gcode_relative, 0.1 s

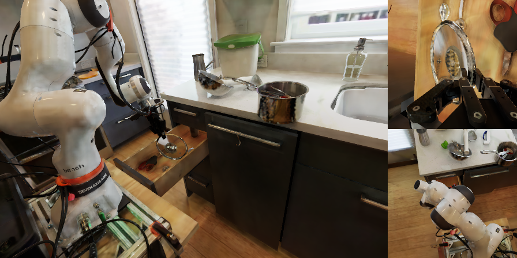R 421 176 -169, -10 -49 -87, -11 87 -48, 13. Camera -87 -569 366, 62 61 -50, 64 -76 -13

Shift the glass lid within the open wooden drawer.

G91 G1 X1.3 Y1.1 Z0.9 A0.0 B-0.1 C3.9 S0.0
